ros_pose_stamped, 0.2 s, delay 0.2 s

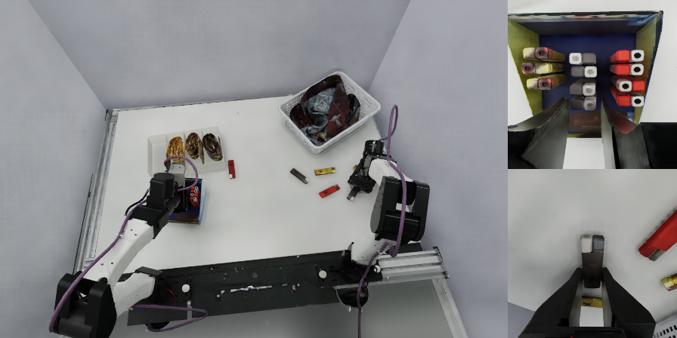R 293 -413 16, 26 -23 -94, 66 75 0, 22. L 281 227 83, 69 -12 -72, -17 -99 -1, 31. Camera -128 -1 987, 48 -3 -87, -9 -100 -2
right_pose: {position: {x: 0.2925, y: -0.4126, z: 0.0165}, orientation: {x: 0.347, y: 0.921, z: -0.061, w: 0.167}}
right_gripper: {position: 0.0224}
left_pose: {position: {x: 0.2810, y: 0.2275, z: 0.0828}, orientation: {x: 0.923, y: -0.081, z: 0.375, w: 0.030}}
left_gripper: {position: 0.0306}

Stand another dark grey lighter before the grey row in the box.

right_pose: {position: {x: 0.2898, y: -0.3858, z: 0.0879}, orientation: {x: 0.354, y: 0.920, z: -0.027, w: 0.166}}
right_gripper: {position: 0.0118}
left_pose: {position: {x: 0.2822, y: 0.2274, z: 0.1275}, orientation: {x: 0.891, y: -0.070, z: 0.446, w: 0.045}}
left_gripper: {position: 0.0294}
